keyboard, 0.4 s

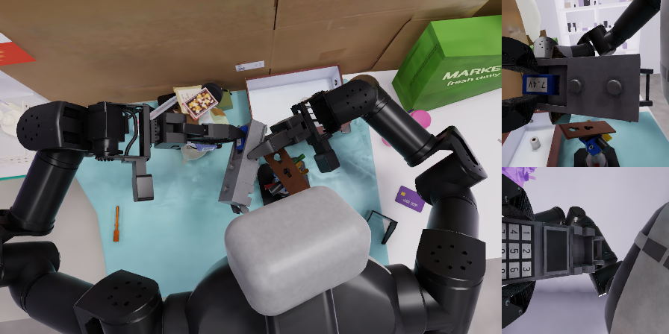R -21 738 134, -77 -36 -52, 45 -89 -5, 72. L -29 731 181, 89 45 5, -46 89 4, 28. Camera 1116, 0 99 16, 100 0 0

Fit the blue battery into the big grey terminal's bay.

R> x41 L> s5 k1 e1 x28
